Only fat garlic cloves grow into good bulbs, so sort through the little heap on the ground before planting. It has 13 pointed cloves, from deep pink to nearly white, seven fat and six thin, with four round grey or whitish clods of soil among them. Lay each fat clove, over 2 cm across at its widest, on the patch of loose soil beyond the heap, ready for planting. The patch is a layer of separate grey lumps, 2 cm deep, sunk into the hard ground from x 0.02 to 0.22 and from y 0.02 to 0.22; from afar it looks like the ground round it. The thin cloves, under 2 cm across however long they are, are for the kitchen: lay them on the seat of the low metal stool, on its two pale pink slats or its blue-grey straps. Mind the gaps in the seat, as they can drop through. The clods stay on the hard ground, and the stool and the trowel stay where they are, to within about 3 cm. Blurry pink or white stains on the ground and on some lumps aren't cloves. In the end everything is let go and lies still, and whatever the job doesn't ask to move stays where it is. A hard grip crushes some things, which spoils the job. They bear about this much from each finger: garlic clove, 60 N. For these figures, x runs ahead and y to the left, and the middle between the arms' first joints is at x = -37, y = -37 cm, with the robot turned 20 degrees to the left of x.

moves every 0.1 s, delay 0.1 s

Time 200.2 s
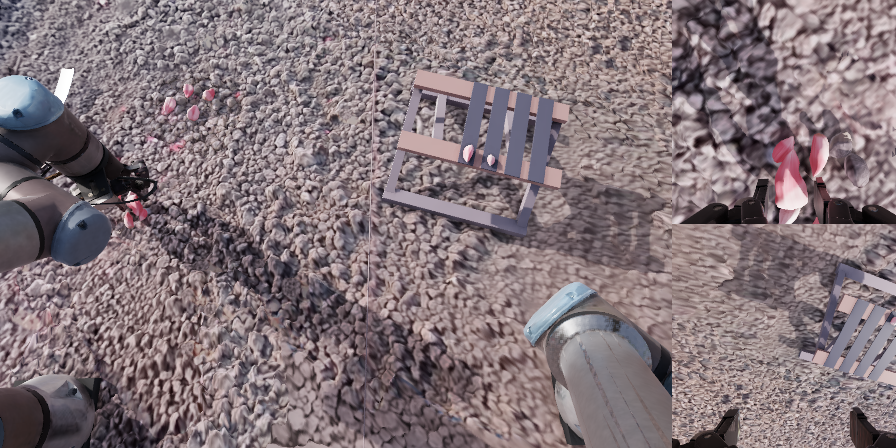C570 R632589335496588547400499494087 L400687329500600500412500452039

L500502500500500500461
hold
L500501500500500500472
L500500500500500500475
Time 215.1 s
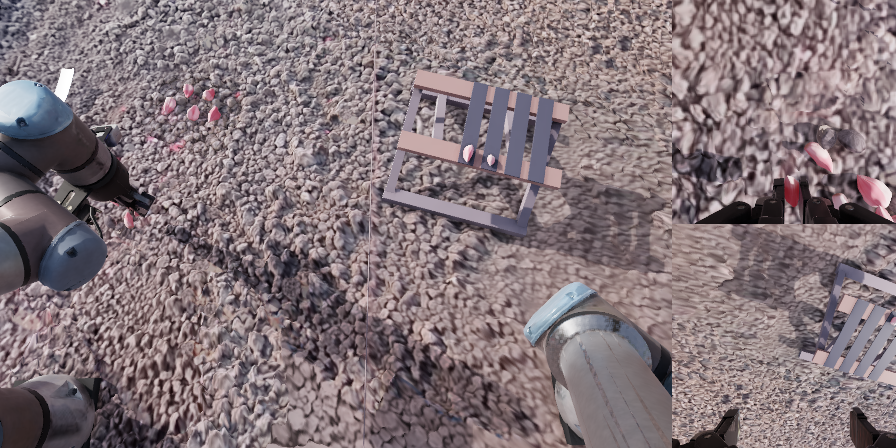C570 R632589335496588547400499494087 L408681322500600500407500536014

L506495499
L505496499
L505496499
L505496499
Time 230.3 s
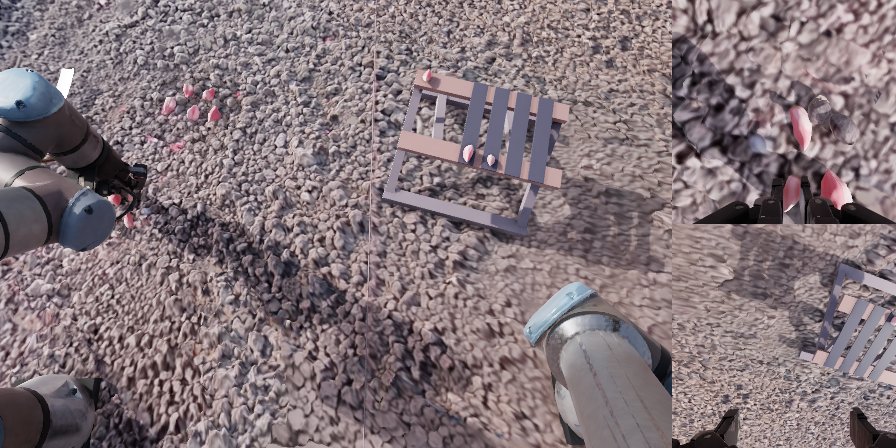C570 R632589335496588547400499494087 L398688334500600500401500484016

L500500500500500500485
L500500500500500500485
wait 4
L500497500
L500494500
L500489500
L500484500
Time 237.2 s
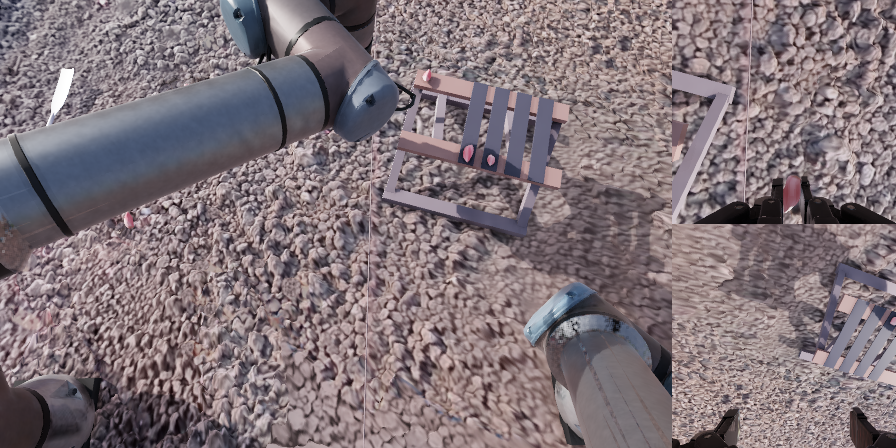C570 R632589335496588547400499494087 L515652358500600500400500503016

L609493468500506501490
L602495464500506501490
L590497463500505500490
L576499464500504500490
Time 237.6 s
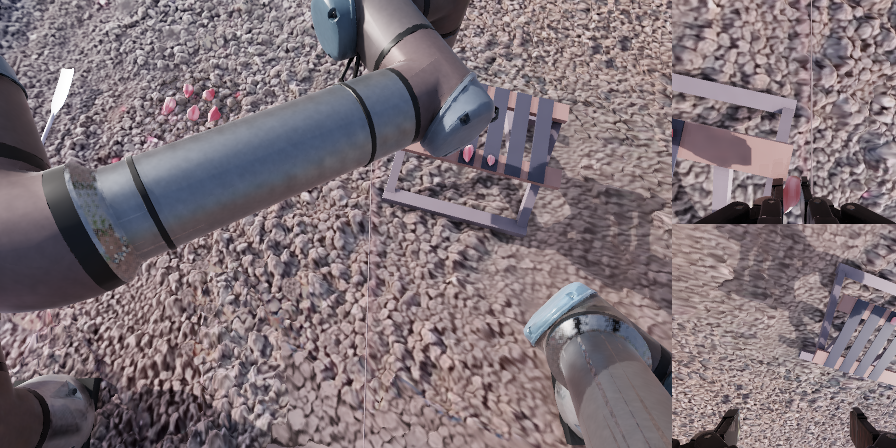C570 R632589335496588547400499494087 L538650352500600500400500508016

L560500469500503500490
L542501476
L526502485
L515502491
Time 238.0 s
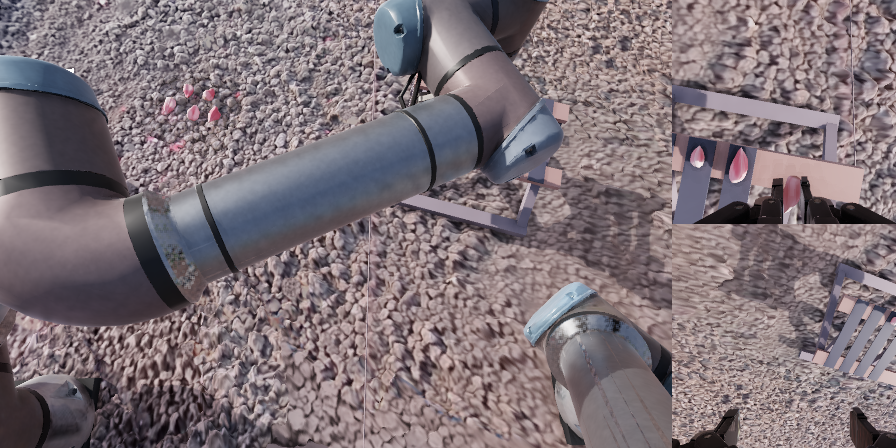C570 R632589335496588547400499494087 L551649345500600500401500510015

L507503496
L504503498
L502503499
L501503499
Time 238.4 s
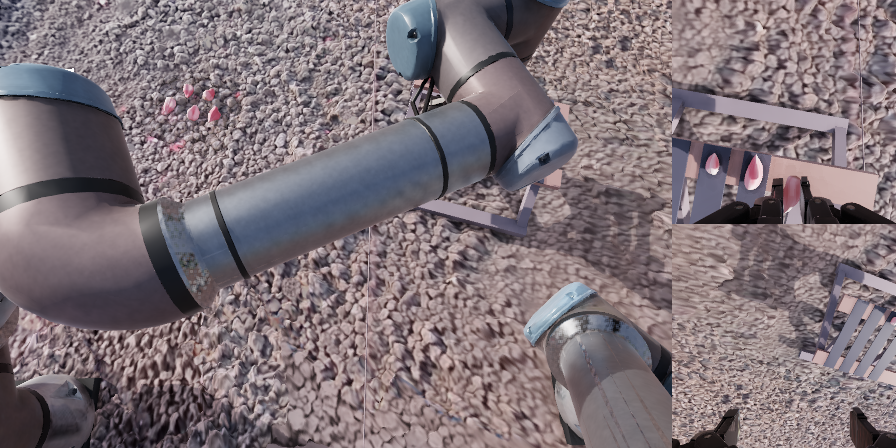C570 R632589335496588547400499494087 L553649344500600500401500511015

L500502500
hold
hold
hold
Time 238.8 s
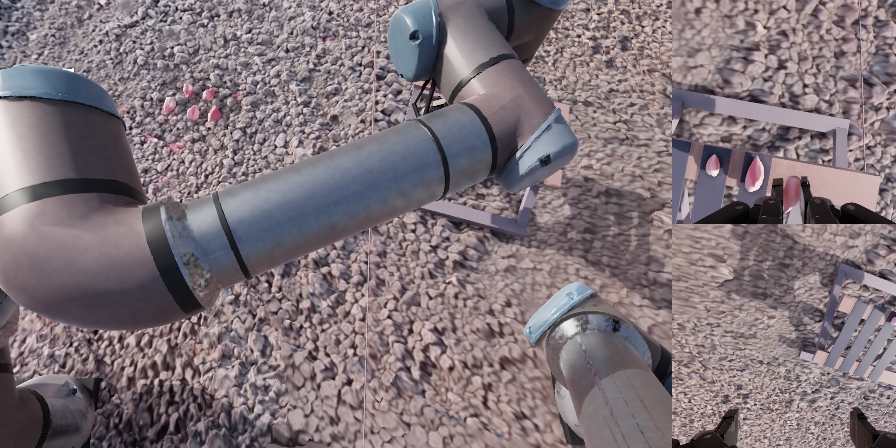C570 R632589335496588547400499494087 L553650344500600500401500510015

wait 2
L500505500
L500510500
L500510500
L499513500
L499514500
L499514500
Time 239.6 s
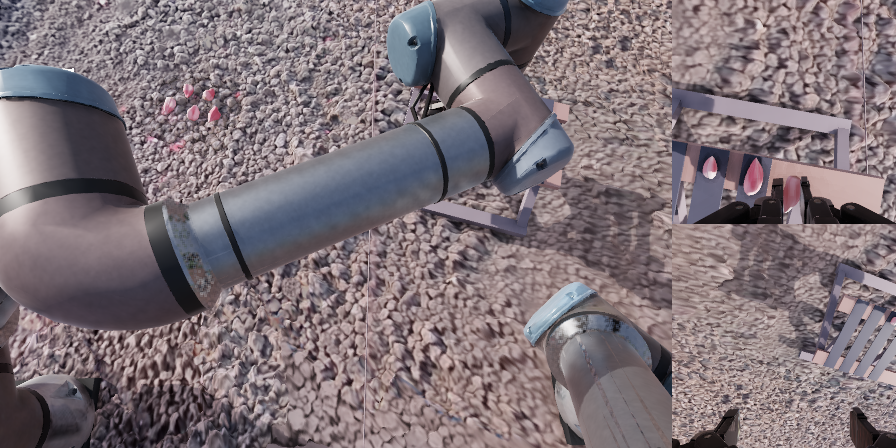C570 R632589335496588547400499494087 L553652344500600500401500510015

L500513500
L500512500
L500509500
L500507500
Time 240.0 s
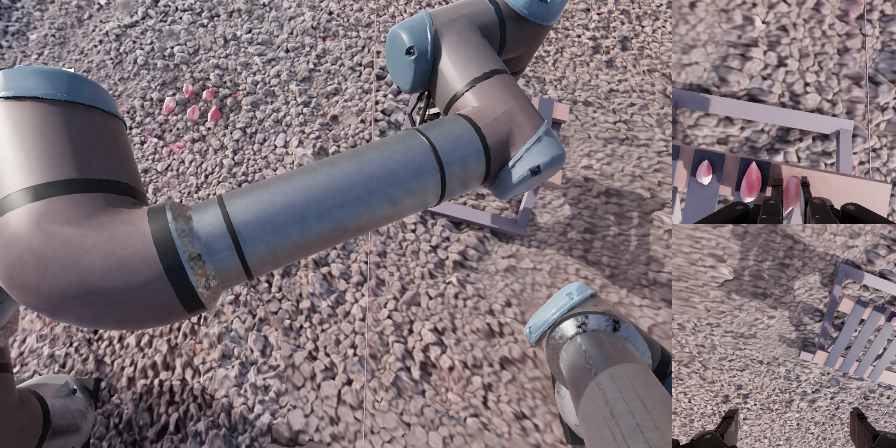C570 R632589335496588547400499494087 L553655344500600500401500510015

L500505500500500500514
L499503500500500500508
L499501500500500500508
L499499500500500500508
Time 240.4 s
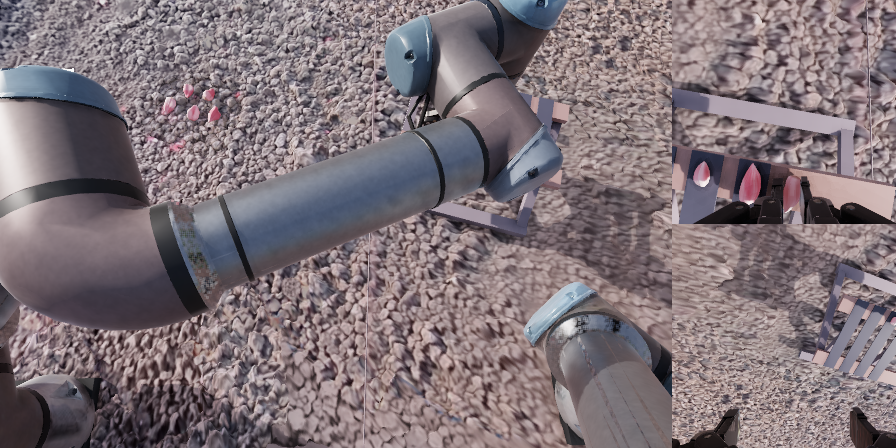C570 R632589335496588547400499494087 L553656344500600500401500510017

L500493500500500500506
L500488500
L500483500
L500479500
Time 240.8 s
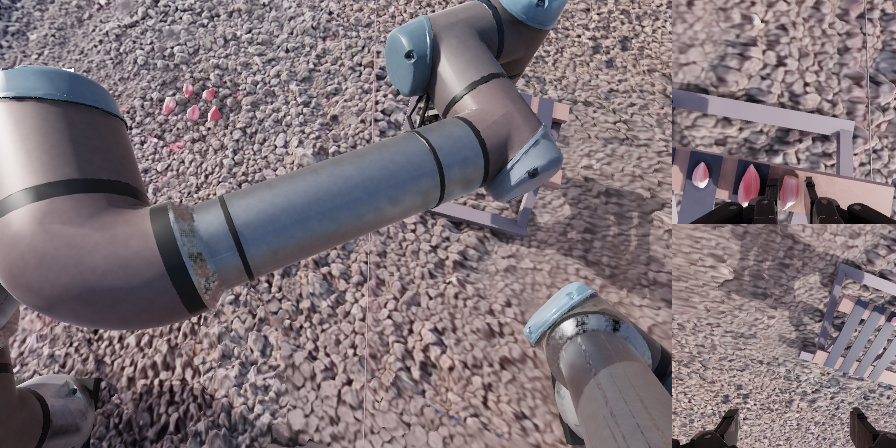C570 R632589335496588547400499494087 L553655344500600500401500510023

L500481500500500500528
L500483500500500500528
L500487501500500500528
L500490501500500500528
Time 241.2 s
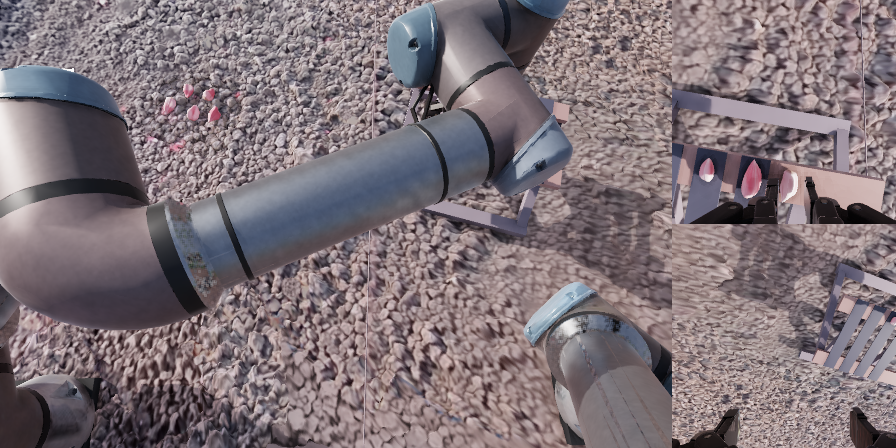C570 R632589335496588547400499494087 L553651344499600500401499510034

L501493501500500500517
L500496500
L500498500
hold
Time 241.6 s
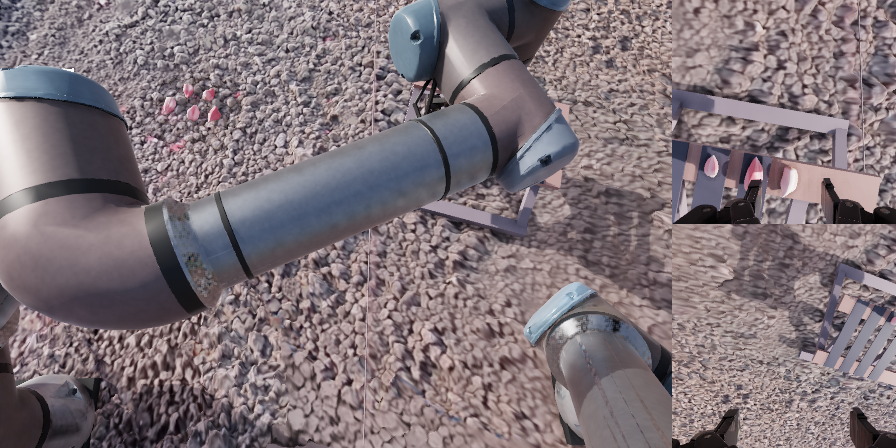C570 R632589335496588547400499494087 L553650344499600500401499510051

hold
L497500503
L487500511500499499500
L471502523500497499500
L450503537500495499500
L428503550500493499500
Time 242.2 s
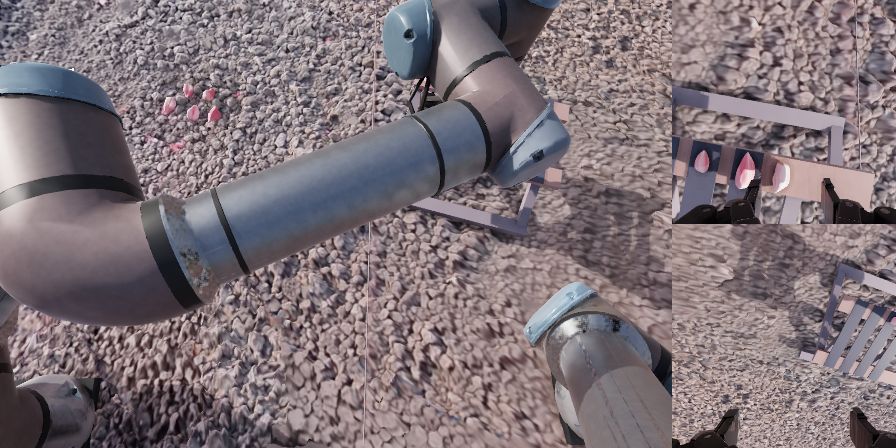C570 R632589335496588547400499494087 L549651347500600500400500509051

L404507559500491500500
L381510564500489500500
L402508549500491500500
L386511548500490500500
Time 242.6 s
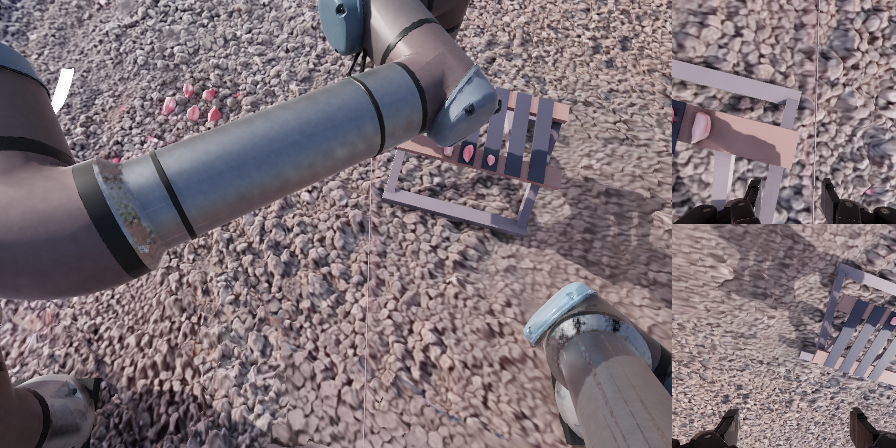C570 R632589335496588547400499494087 L526653361500600500400500501051

L370514543500489500500
L393511533500491500500
L372515529501490500500
L355518521501488500500
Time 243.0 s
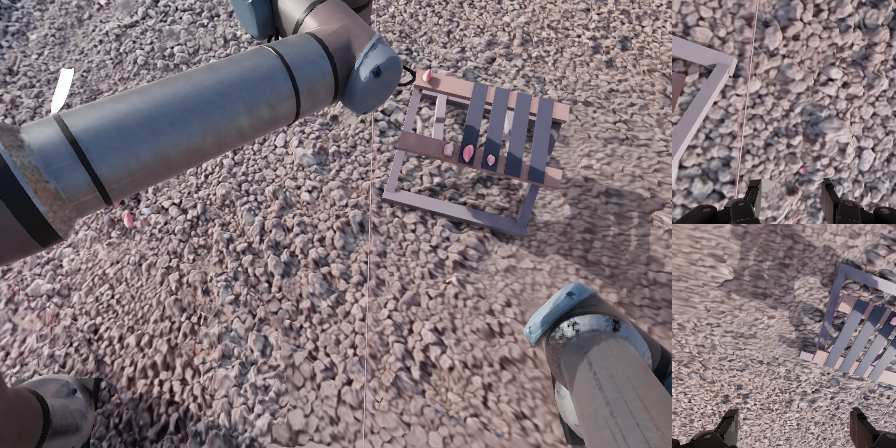C570 R632589335496588547400499494087 L498656371499600499400499493051

L381515514501491500500
L363519505500489499500
L399514500500492499500
L379519491500490499500
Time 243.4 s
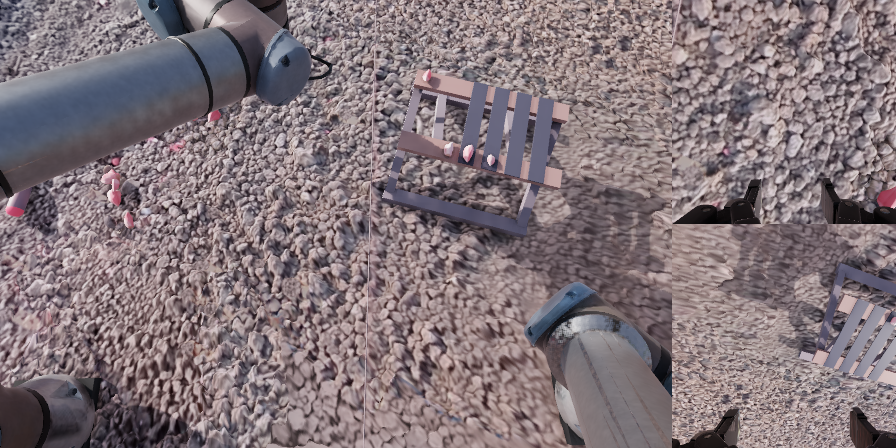C570 R632589335496588547400499494087 L464661374500600500401500483051

L364523480500489500500
L388519480500491500500
L376523469500490500500
L373525458500489500500
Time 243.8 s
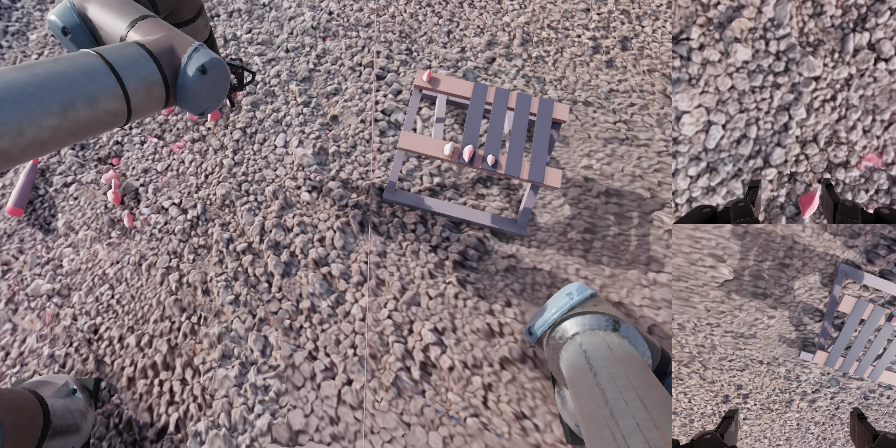C570 R632589335496588547400499494087 L438665370500600499403500476051

L399520464501491500500
L396522455501490500500
L399523448501491500500
L401524443500491500500
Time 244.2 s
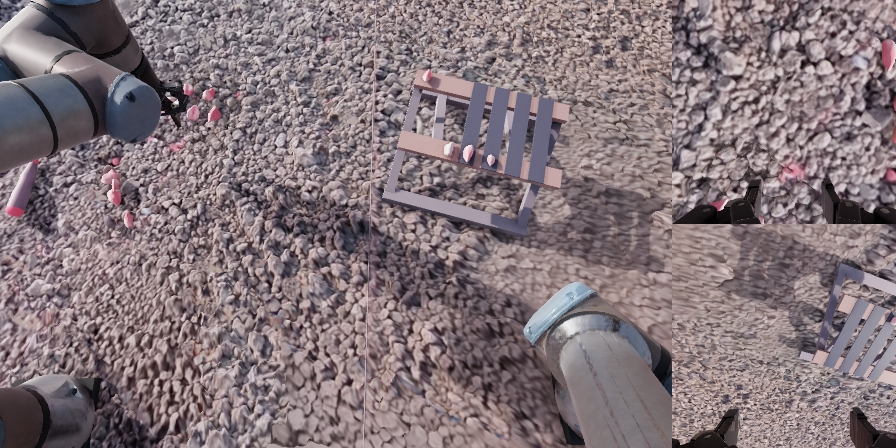C570 R632589335496588547400499494087 L412671360500600500405500468051

L409524442500491500500
L424521447500492500500
L445515459500494500500
L465510472500496500500
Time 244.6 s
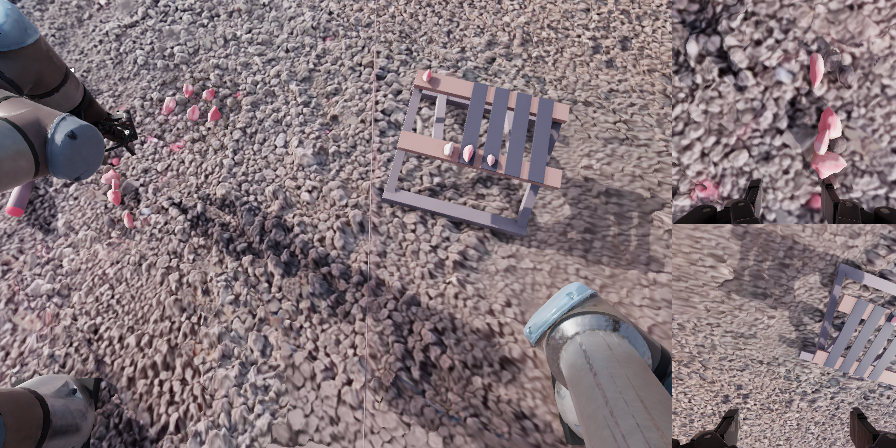C570 R632589335496588547400499494087 L391676346500600500408500461051

L480505483
L490503491
L495501495
L497500497
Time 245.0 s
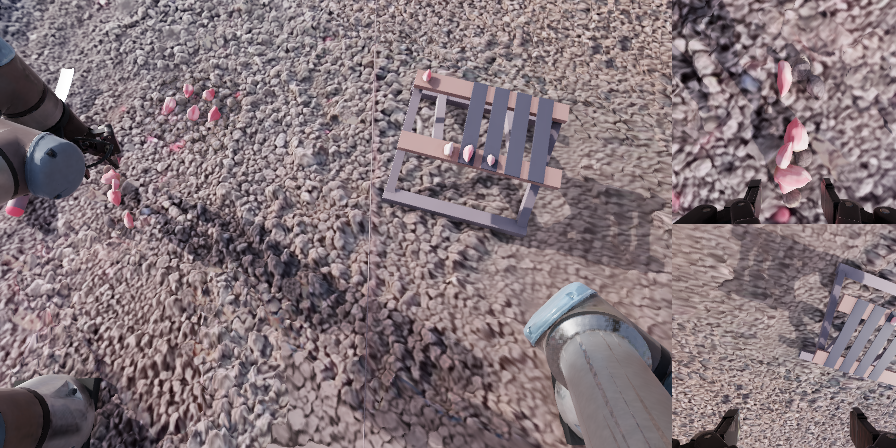C570 R632589335496588547400499494087 L386678342500600499409499459051

L499500498
L499500499
hold
hold
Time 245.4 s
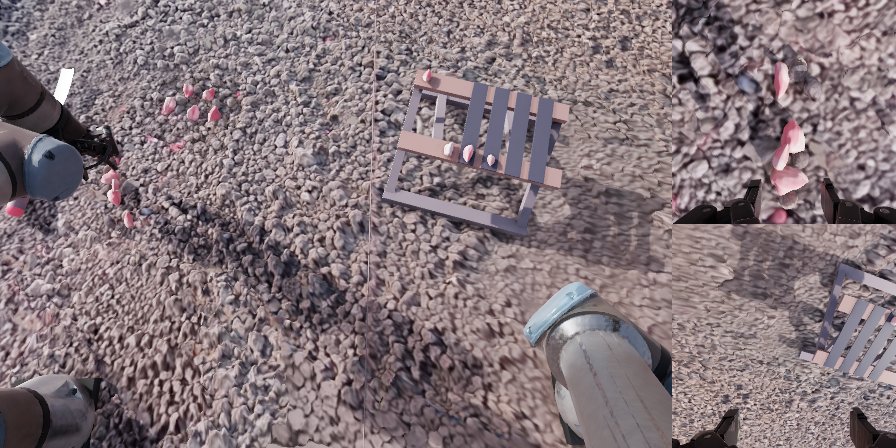C570 R632589335496588547400499494087 L386678342500600500409500459051

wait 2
L500502501500503500500
L500505502500505500500
L500508502500508500500
L500511502500509500500
L499513501500507500500
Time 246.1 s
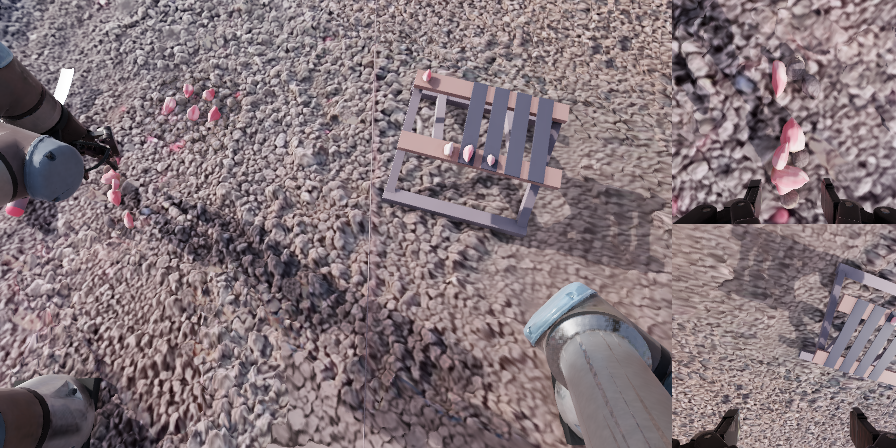C570 R632589335496588547400499494087 L386679342500600500407500464051

L499515501500505500500
L499516500
L500517500
L500517500
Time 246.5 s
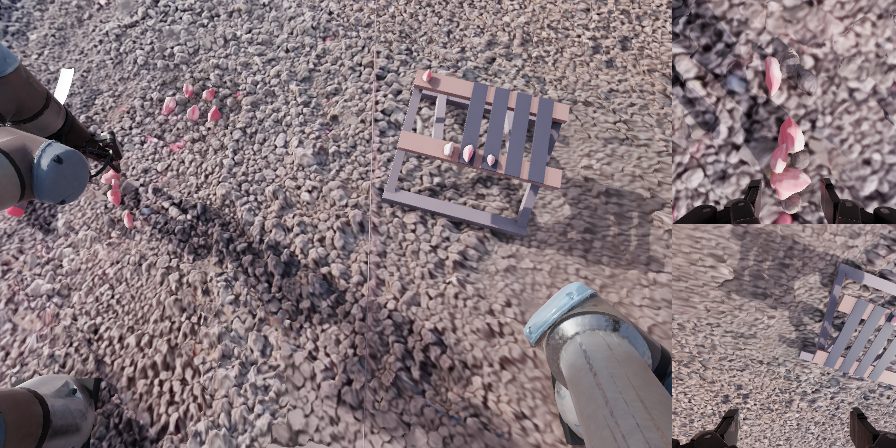C570 R632589335496588547400499494087 L386682343500600500405500468051

L500517500
L500516500
L500514500
L500512500
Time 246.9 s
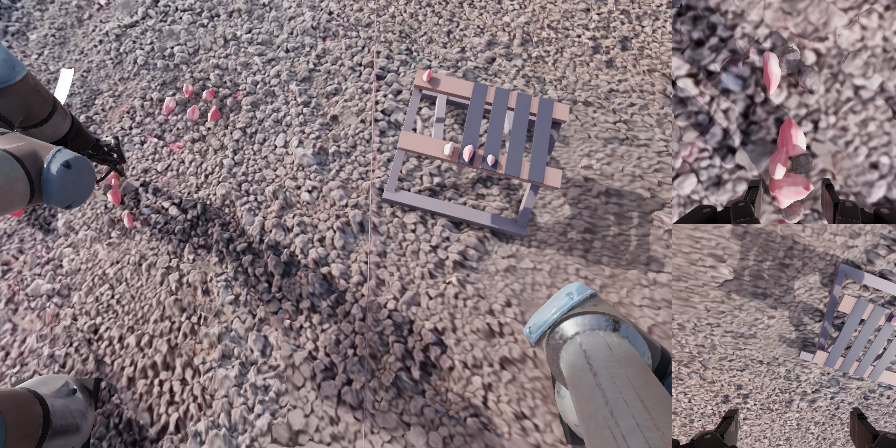C570 R632589335496588547400499494087 L386686343500600500405500468051

L500509500
L500507499
L500505499
L500504499500500500460
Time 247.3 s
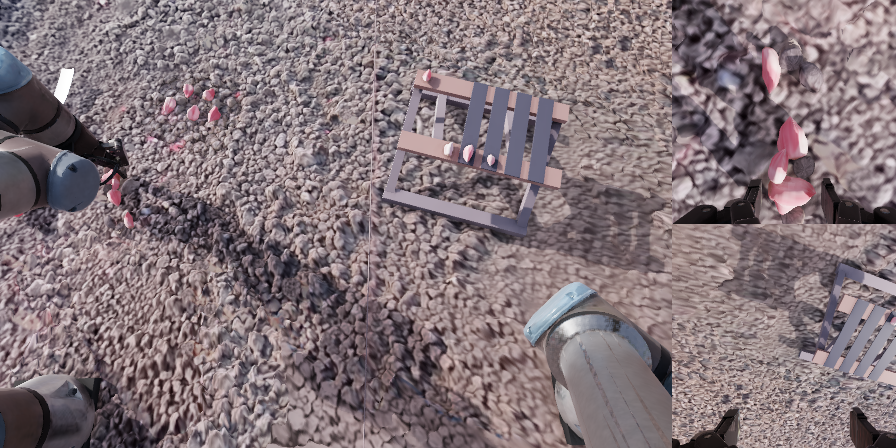C570 R632589335496588547400499494087 L386688343500600500405500468051

L500503500500500500460
L500502500500500500460
hold
L500501500500500500460
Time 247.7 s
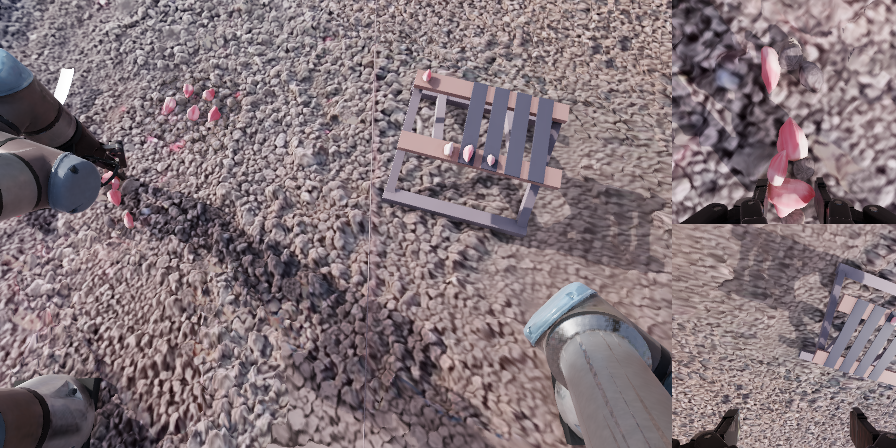C570 R632589335496588547400499494087 L386688343500600500405500468038

L500501500500500500462
L500501500500500500462
L500500500500500500462
hold
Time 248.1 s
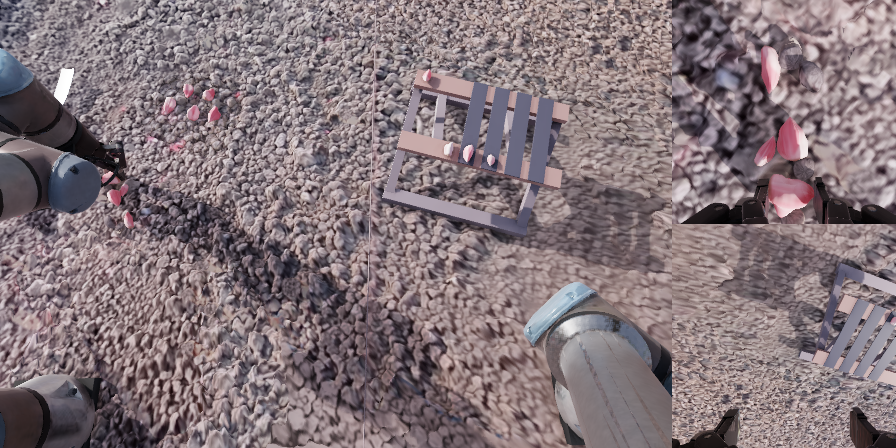C570 R632589335496588547400499494087 L386688343500600500405500468038

hold
hold
hold
L500497500
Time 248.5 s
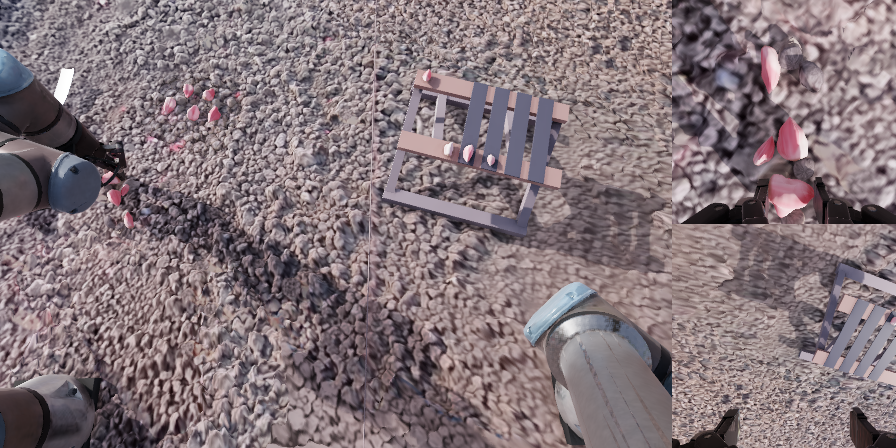C570 R632589335496588547400499494087 L386688343500600500405500468038

L500494500
L500489500
L500485500
L501481501
L501479501
L500478501
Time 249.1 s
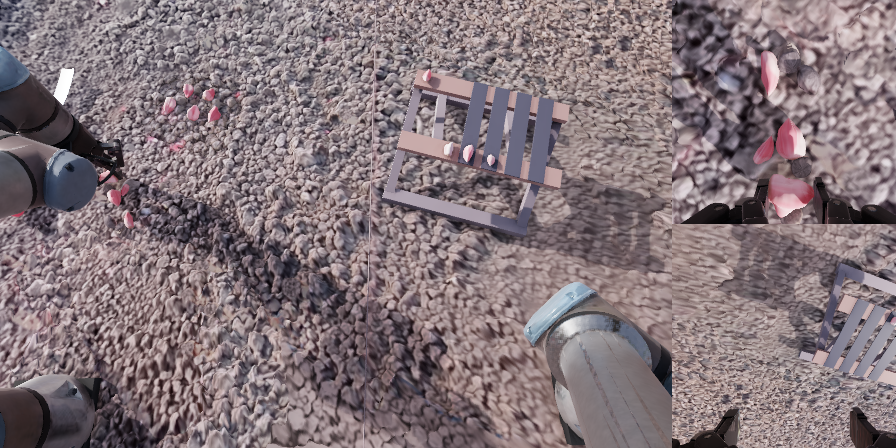C570 R632589335496588547400499494087 L386685342500600500405500468038

L500477501
L500477501
L501477501
L501482501
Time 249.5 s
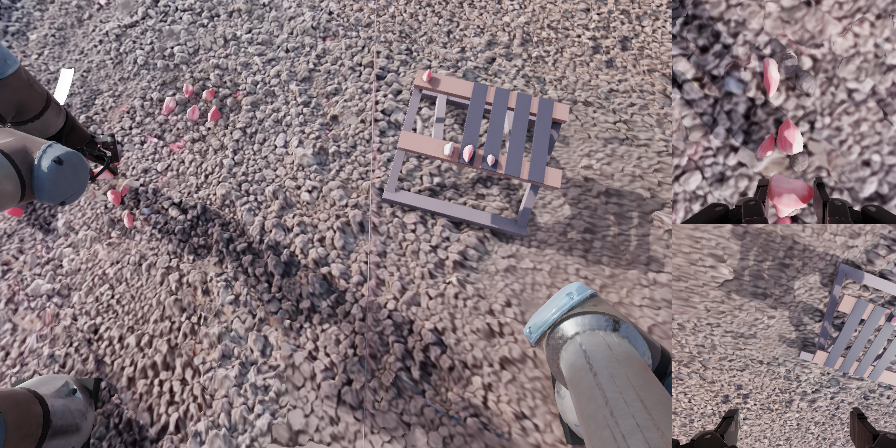C570 R632589335496588547400499494087 L386680342500600500405500468038

L501487501
L501491501
L501494502
L501496501
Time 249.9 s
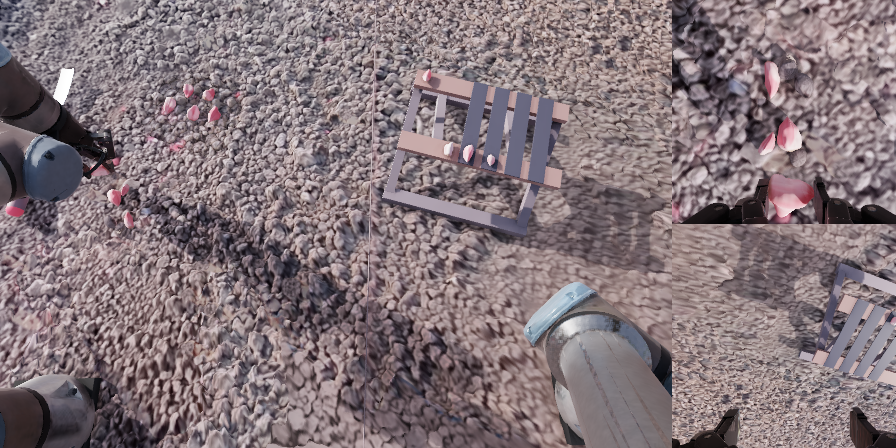C570 R632589335496588547400499494087 L386678342500600500405500468038

L500498501
hold
hold
hold
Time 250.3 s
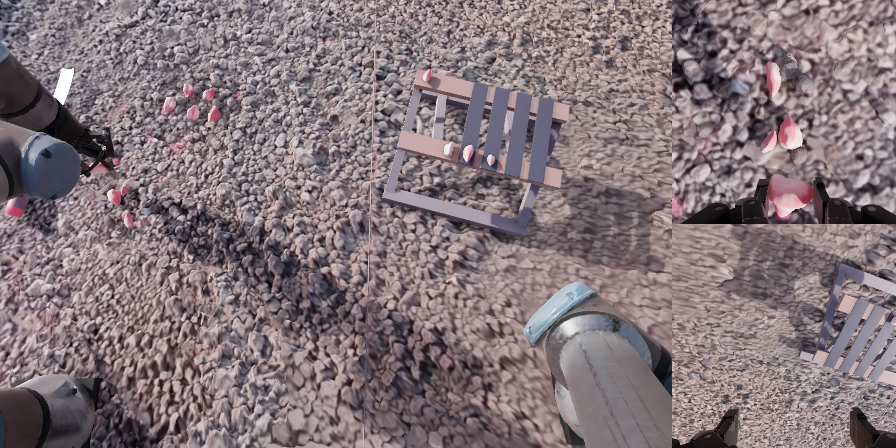C570 R632589335496588547400499494087 L386677343500600501405500468038

hold
L505501509
L517500530
L535500559
L554503584
L567507600
L569511599
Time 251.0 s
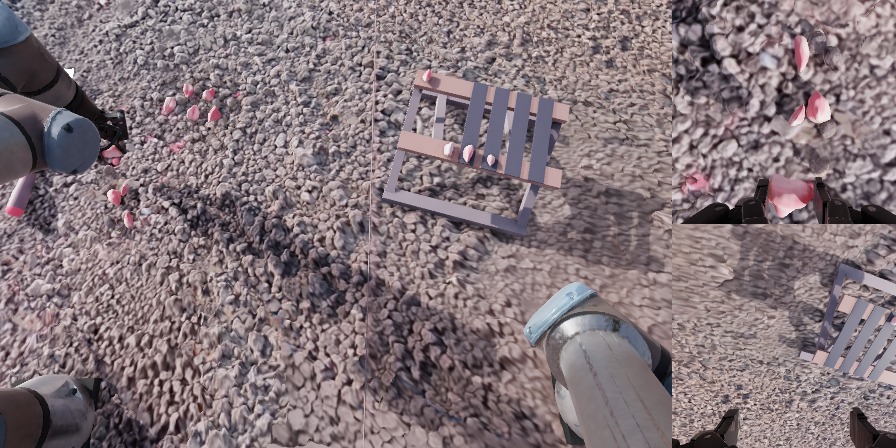C570 R632589335496588547400499494087 L394677358500600501405500468038

L560512582
L542510556
L526507533
L514505517
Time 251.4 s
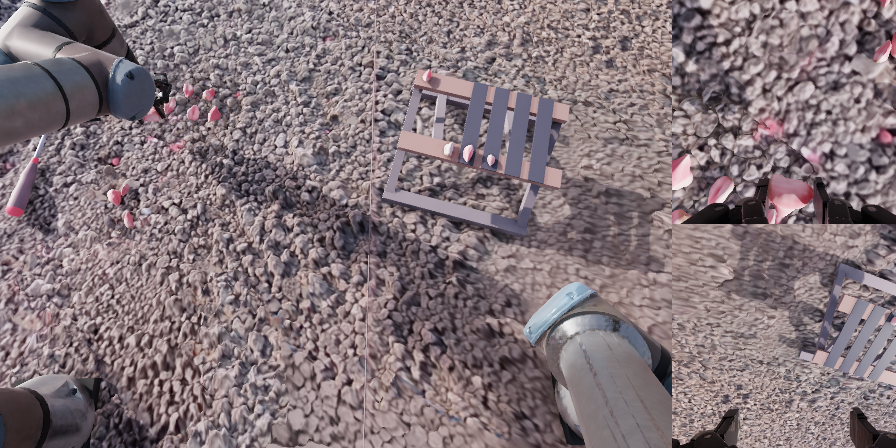C570 R632589335496588547400499494087 L408679377500600501405500468038

L507503507
L503502502
hold
L498500497
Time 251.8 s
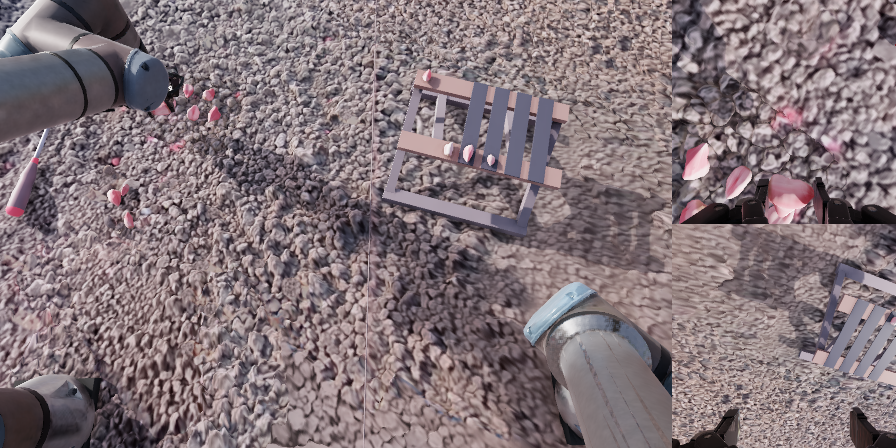C570 R632589335496588547400499494087 L410680379500600500405500468038

L497499497
L497499497
L497499497
L498498498
hold
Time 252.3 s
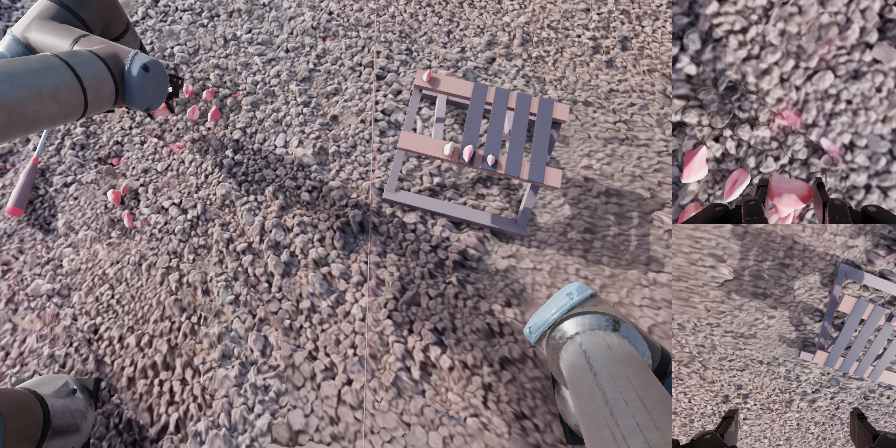C570 R632589335496588547400499494087 L409680378500600500405500468038

hold
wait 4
L501505501
L501510501
L501514501
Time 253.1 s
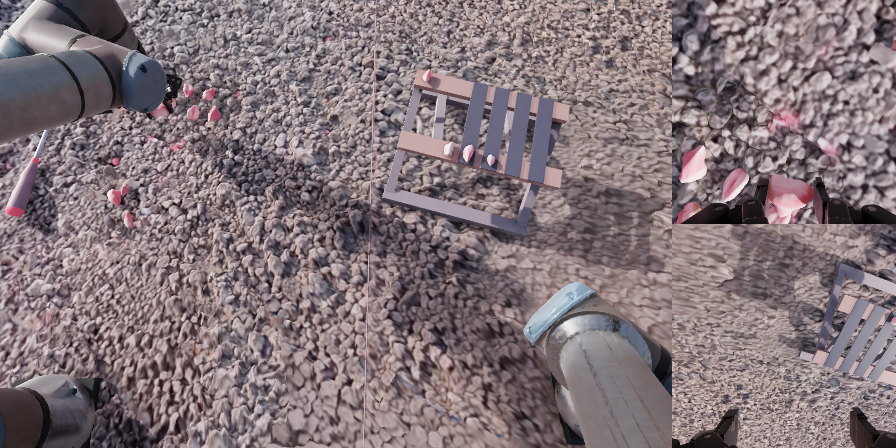C570 R632589335496588547400499494087 L409680379500600501405500468038

L500518500
L500520499
L500520499
L500520499
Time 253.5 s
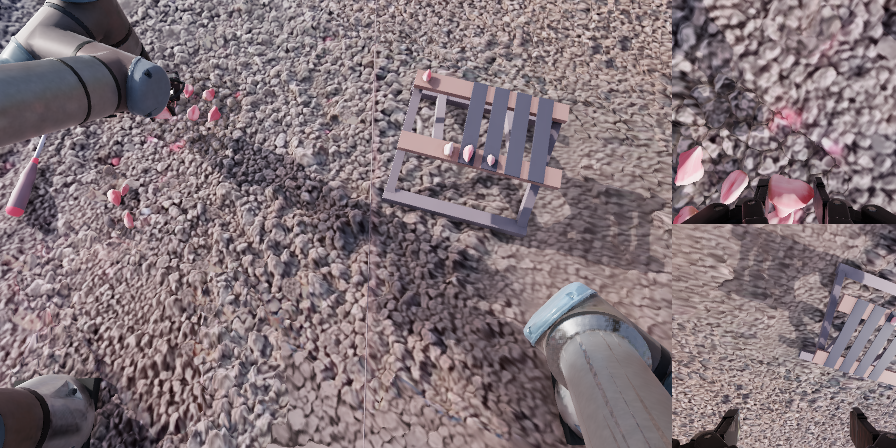C570 R632589335496588547400499494087 L409684379500600501405500468038

L500521499
L500518499
L500515499
L500512498
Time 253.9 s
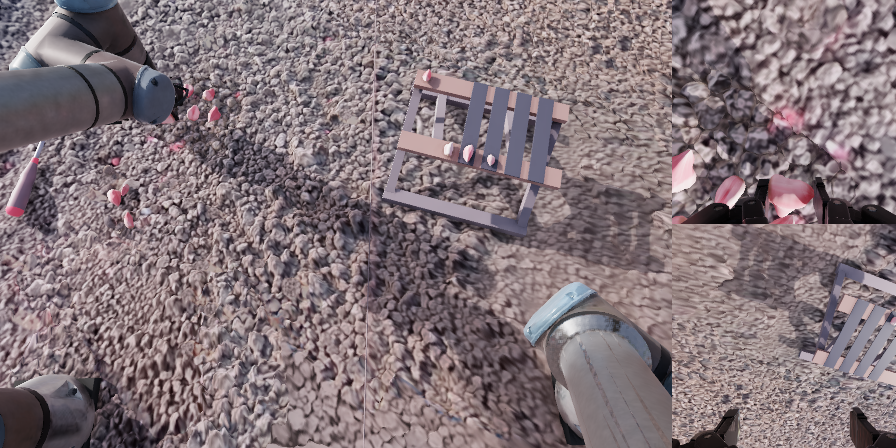C570 R632589335496588547400499494087 L409688379500600501405500468038

L500509498
L499506498499500500514
L499504498499500500511
L500502499499500500511
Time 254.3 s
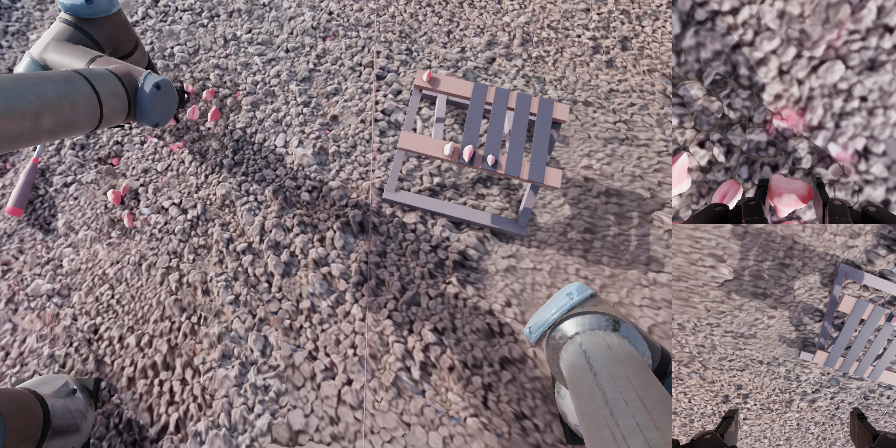C570 R632589335496588547400499494087 L409689379500600501405500468038

L500500499499500500511
L500495499499500501511
L500490500
L500485500
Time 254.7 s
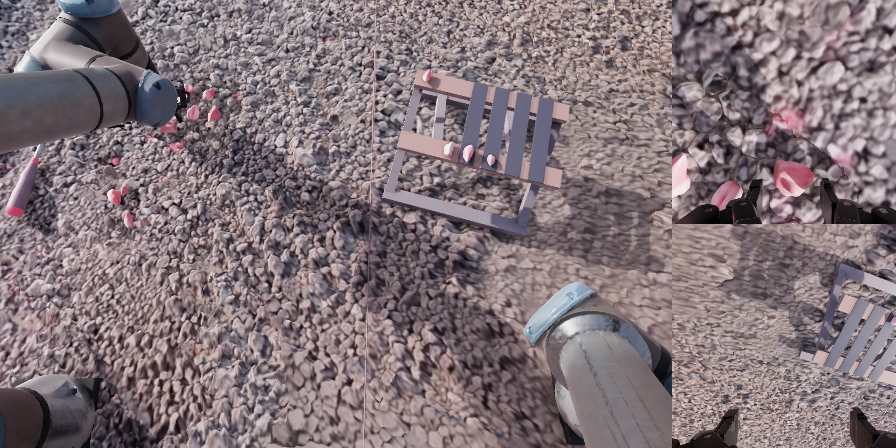C570 R632589335496588547400499494087 L409689379500600500405500468049

L500481500
L500479500
L500479500
L501479500
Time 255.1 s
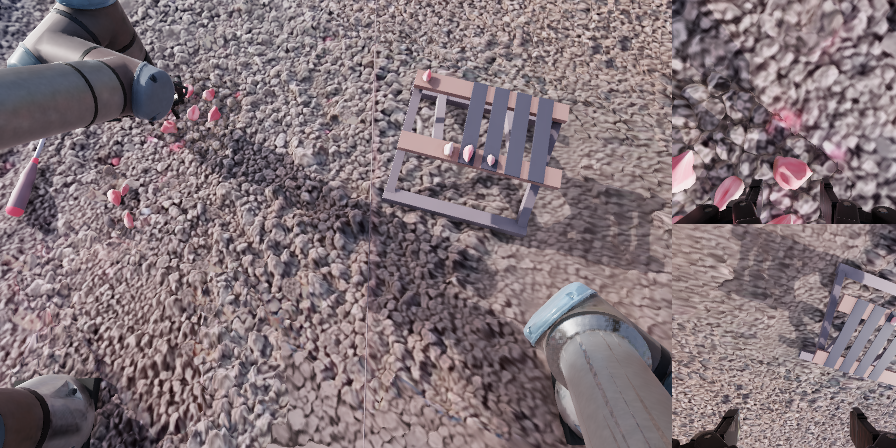C570 R632589335496588547400499494087 L409685379500600499405499468049

L501479500
L501483500
L501488500
L501493500
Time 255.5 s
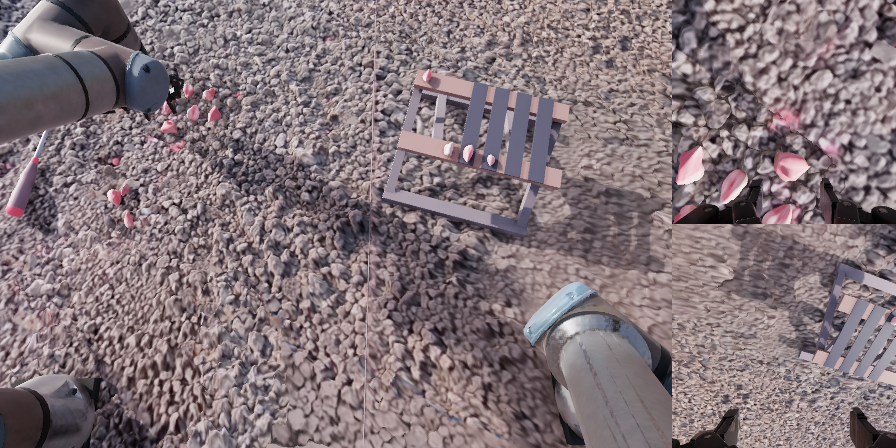C570 R632589335496588547400499494087 L409680379500600499405499468049

L500496500
L500498500
hold
hold
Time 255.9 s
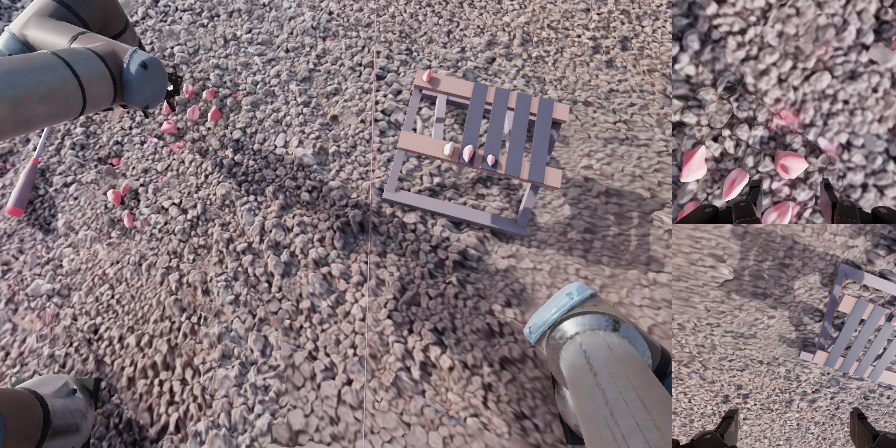C570 R632589335496588547400499494087 L409679379500600500405499468049

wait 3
L499500497500502499500
L496499489500507499500
L492498476500514499500
L486497460500522500500
L481497446500530500500
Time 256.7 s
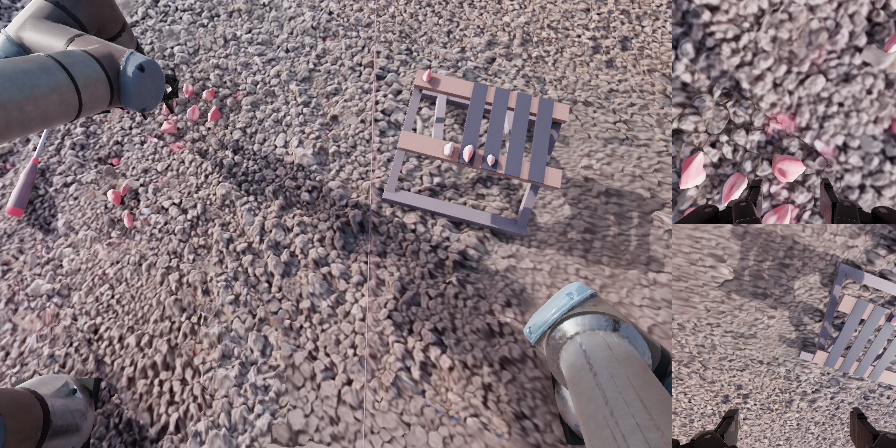C570 R632589335496588547400499494087 L408679375500600500403500475049

L477498434500537500500
L473499425500541500500
L471502421500543500500
L470504421500543500500
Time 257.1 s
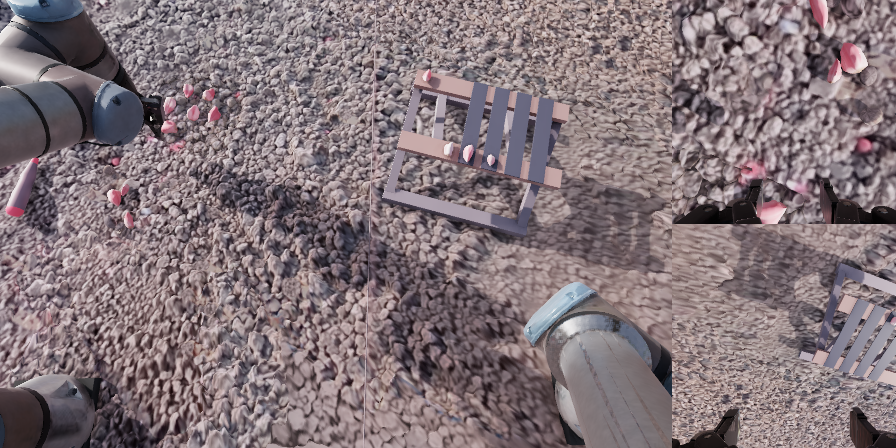C570 R632589335496588547400499494087 L402678357500600500400500510049

L472506426500540500500
L475506437500534500500
L481506452500526500500
L487504468500517500500
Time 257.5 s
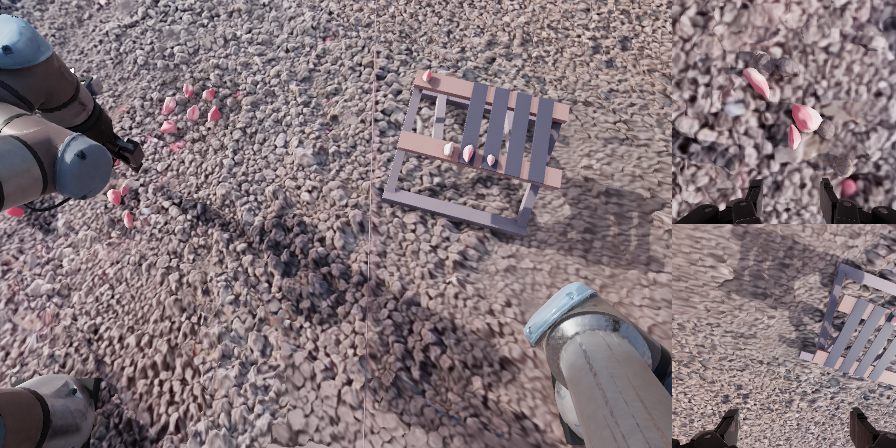C570 R632589335496588547400499494087 L396679343500600500407500536049

L492503481500510500500
L496502490500505500500
L498502494
L499501497
